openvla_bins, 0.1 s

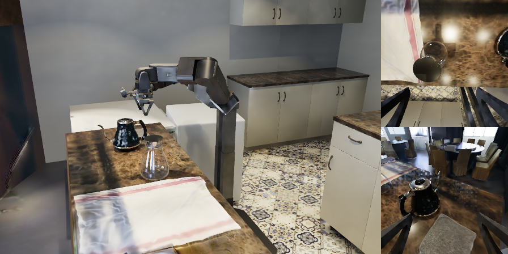R -337 -196 2159, -56 52 -65, -81 -20 55, 99. L -225 -80 1630, -2 95 32, -36 -30 88, 99. Base. Camera 811, 0 -94 -34

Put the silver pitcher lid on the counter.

128 128 128 128 128 128 252 129 132 128 125 121 128 252 128 128 128
